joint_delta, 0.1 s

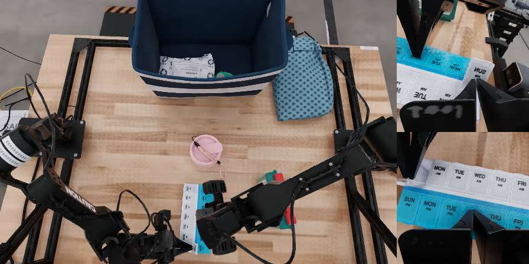R joints 29 124 87 -23 9 16, -223 5 46, -10 50 -86, 98 18 0, 0. L joints -49 123 63 23 -39 -46, -301 49 54, -4 -88 -47, -95 -12 30, 0. Camera -226 27 797, 32 1 -95, 4 -100 0

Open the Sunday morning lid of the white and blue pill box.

R500512513480500499500 L478444477459481482500
